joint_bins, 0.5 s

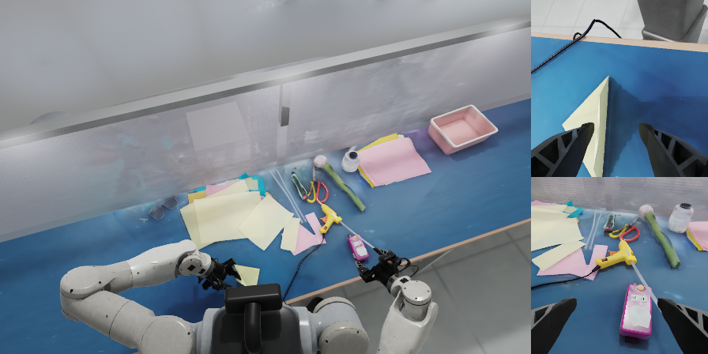R joints -128 -76 150 -122 7 28 71, 260 -406 147, 77 30 -56, 38 -92 3, 82. L joints -3 -27 38 -122 2 -15 -38, 233 83 54, -18 -52 -84, -49 79 -38, 45. Camera -88 -21 1306, 53 -3 -85, -8 -100 -1

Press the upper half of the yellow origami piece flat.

128 128 128 128 128 128 128 255 124 97 126 137 98 158 91 154
